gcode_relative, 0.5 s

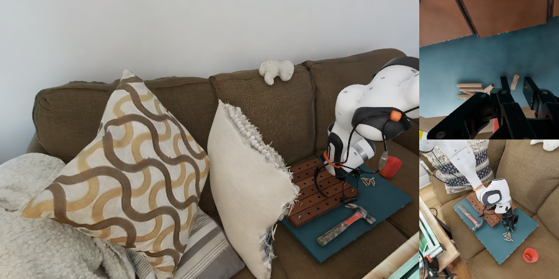R 473 -287 61, -15 -57 -81, 97 -26 0, 24. Camera 1 733 880, 70 -37 -60, -43 -90 5

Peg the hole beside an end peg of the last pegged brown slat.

G91 G1 X1.0 Y0.8 Z0.1 A0.0 B0.0 C0.0 S24.3
